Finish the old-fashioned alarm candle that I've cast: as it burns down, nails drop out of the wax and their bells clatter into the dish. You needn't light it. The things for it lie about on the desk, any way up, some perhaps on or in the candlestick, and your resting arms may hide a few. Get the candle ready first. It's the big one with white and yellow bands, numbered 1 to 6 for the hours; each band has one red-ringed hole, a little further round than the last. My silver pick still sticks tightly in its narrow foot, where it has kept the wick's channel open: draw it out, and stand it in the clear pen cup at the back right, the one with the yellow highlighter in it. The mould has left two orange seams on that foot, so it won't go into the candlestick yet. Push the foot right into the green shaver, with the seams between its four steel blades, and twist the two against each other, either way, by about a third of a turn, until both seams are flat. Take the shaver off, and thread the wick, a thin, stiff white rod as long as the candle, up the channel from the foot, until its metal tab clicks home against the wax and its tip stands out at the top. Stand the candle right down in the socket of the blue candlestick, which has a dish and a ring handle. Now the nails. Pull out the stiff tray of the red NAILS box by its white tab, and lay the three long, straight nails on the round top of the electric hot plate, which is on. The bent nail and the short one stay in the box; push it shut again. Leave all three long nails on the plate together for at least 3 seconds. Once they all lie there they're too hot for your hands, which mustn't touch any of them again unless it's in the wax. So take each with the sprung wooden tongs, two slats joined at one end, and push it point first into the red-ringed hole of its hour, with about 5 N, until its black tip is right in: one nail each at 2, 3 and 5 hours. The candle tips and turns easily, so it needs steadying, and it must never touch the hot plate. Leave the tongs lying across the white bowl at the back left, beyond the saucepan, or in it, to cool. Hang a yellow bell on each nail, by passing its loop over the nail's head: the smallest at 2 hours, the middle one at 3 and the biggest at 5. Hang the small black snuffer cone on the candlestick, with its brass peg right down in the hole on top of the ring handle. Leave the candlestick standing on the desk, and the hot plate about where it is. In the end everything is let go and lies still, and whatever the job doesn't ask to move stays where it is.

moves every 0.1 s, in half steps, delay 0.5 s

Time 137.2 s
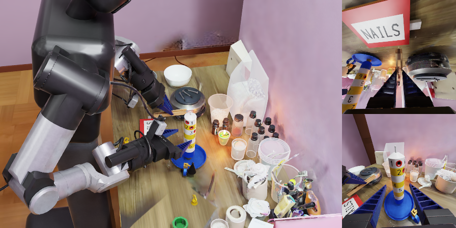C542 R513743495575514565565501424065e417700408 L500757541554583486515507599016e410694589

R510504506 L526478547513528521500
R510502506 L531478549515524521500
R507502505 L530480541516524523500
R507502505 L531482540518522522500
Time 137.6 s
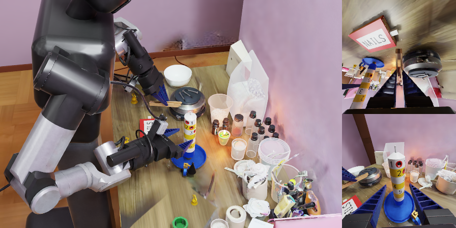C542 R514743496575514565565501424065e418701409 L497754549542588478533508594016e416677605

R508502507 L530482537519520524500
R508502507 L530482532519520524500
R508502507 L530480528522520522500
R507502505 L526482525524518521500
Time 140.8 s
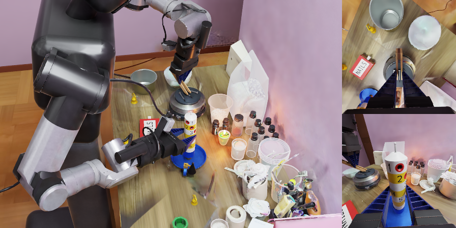C542 R519744500575514565565500424040e421704413 L510747570484597516572500569016e470665600

hold
L499498503499500498484
L498498501499500498484
L498500501500500500489
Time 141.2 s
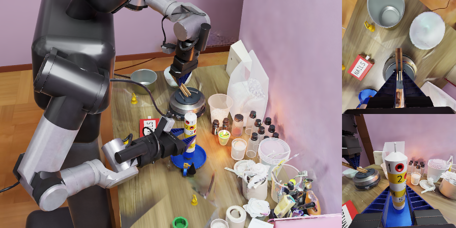C542 R519744500575514565565500424040e421704413 L510749570484597516572500569016e470665600

L500500500500500500489
L500500500500500500489
hold
hold
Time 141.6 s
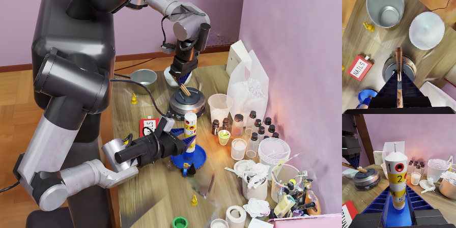C542 R519744500575514565565500424040e421704412 L510749570485598516572500569011e470664601

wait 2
R499500503500486500490 L498482487496502500490
R497500504500472500490 L496464475493504499490
R499500503499466498490 L498470456490508498490
R497500504499464498490 L495484442487508500490
R497500504499464498490 L494494434487508502490
R497500504499464498490 L496494435489510501490
R497500504499464498490 L494496434494512501490
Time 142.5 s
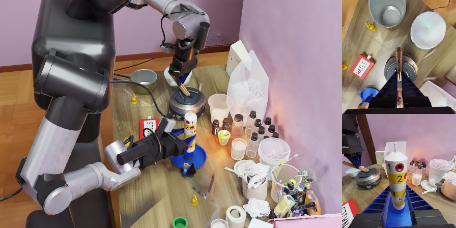C542 R519744500569514572572501431040e430703405 L509746567485598514573502568011e470664601

R497500504497464499490 L493496437498510501490
R497500504497464499490 L490500436500512500490e536500469
R496500502499464498490 L491502437502514499490e537498466
R498500501499464498490 L491502437505516497490
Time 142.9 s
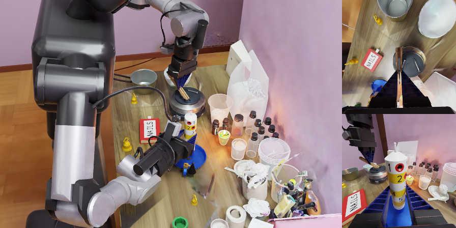C542 R518744500548513587587501451040e455696391 L508744555485599506577508563011e473664598

R500502500499466498490 L490502440506516495490
R502502499499480498490 L493502463503510496490
R500502500499484498490 L493502472505508497490
R496500500500480500490 L493502468507510496490e530486467
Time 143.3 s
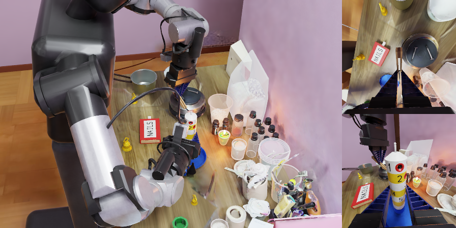C542 R517744501524513596597501476040e478685389 L506744541486599507582508556011e479666592

R500500500499480498490 L492502462505512497490e531480464
R501500502499486498490 L496502479504506498490
R501500502500488500490 L500502482502504499490
R500500500500488500490 L505502484
